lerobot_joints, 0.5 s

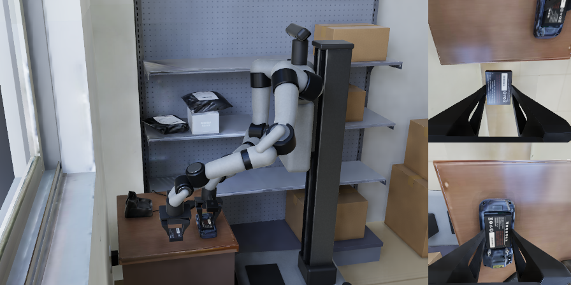R joints 5 -6 -56 -85 -79 51 -71, 350 155 35, 8 19 -98, 99 4 9, 46. L joints -23 49 -27 -80 -21 3 -70, 474 331 106, 1 -21 -98, -100 -5 0, 45. Camera 494 1736 935, -10 -93 -34, -99 11 0
{"right_j1.pos": 4.7, "right_j2.pos": -6.3, "right_j3.pos": -56.0, "right_j4.pos": -84.9, "right_j5.pos": -79.2, "right_j6.pos": 50.7, "right_j7.pos": -70.7, "right_grip.pos": 51, "left_j1.pos": -23.3, "left_j2.pos": 49.4, "left_j3.pos": -27.1, "left_j4.pos": -79.7, "left_j5.pos": -20.6, "left_j6.pos": 3.1, "left_j7.pos": -70.5, "left_grip.pos": 50}

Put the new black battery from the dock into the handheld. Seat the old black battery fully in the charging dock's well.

{"right_j1.pos": 4.2, "right_j2.pos": -6.4, "right_j3.pos": -56.5, "right_j4.pos": -85.1, "right_j5.pos": -79.4, "right_j6.pos": 51.3, "right_j7.pos": -71.4, "right_grip.pos": 67, "left_j1.pos": -23.3, "left_j2.pos": 49.4, "left_j3.pos": -27.1, "left_j4.pos": -79.7, "left_j5.pos": -20.6, "left_j6.pos": 3.1, "left_j7.pos": -70.5, "left_grip.pos": 39}
